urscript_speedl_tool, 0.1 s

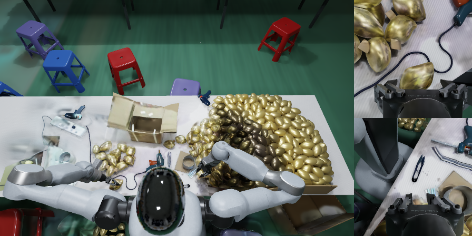R 129 1279 352, -36 91 -19, -45 0 89, 31. L -429 1353 322, 33 94 0, 87 -30 -40, 95. Camera 1413, -1 85 52, 100 1 0

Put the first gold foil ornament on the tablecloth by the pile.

speedl(in_tool([0.000, 0.000, 0.000, 0.00, 0.00, 0.00]), a=5) # right
rq_move(179) # right
speedl(in_tool([0.127, 0.163, -0.181, 0.06, 0.10, -0.04]), a=5) # left
rq_move(18) # left
